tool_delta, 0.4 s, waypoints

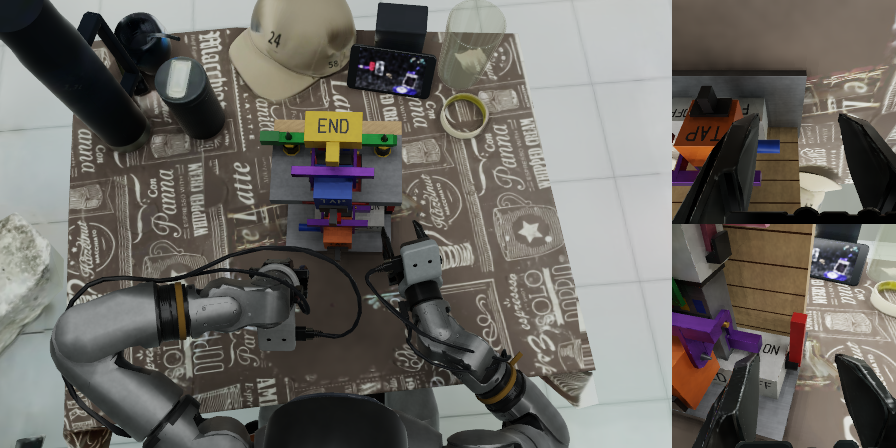R 83 766 206, -22 33 92, 97 -1 23, 44. L -89 759 142, 2 92 38, -100 1 3, 44. Camera 873, -2 96 27, 100 2 0

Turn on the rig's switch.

R496497483501499500501 L500500500500500500501
